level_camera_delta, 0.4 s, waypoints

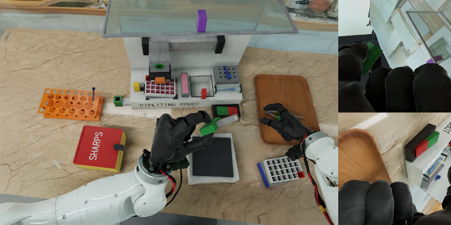R 330 703 285, -88 38 28, -44 -47 -77, 69, tips -53 -97 187, -34 -191 208, -24 -119 108, -11 -113 98, 0 -120 88. L 84 405 153, 95 -29 9, -26 -61 75, 9, tips -31 141 198, -27 153 189, -32 128 106, -16 126 95, -5 130 83. Camera 777, 1 91 41, 100 -1 0

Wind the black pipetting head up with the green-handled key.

R500500500500500500499t500500500i500500500 L481495533474497474491t499500500i500500500
